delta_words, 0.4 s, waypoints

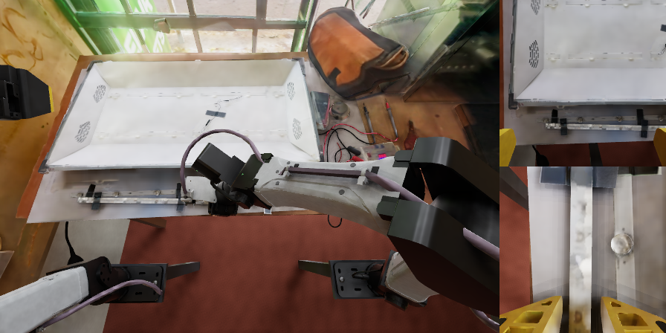R -91 548 131, -45 89 1, 0 -1 100, 25. L -352 248 206, -1 88 47, 100 0 2, 94. Camera 563, 0 92 39, 100 0 0

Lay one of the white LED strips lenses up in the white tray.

R right 2 up 17 cw 1 close 25 L right 0
